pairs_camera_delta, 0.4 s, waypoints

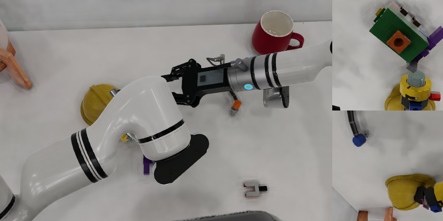R 3 -47 718, -84 9 53, -8 95 -30, 30. L -86 11 721, -24 -2 97, -76 62 -18, 33. Camera 775, 0 -43 -90

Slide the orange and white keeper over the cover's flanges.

R: position x=+0 y=+0 z=+0 grip=-1 | L: position x=-117 y=-23 z=-93 rotation rx=-2.1 ry=+9.0 rz=-0.6 grip=+1
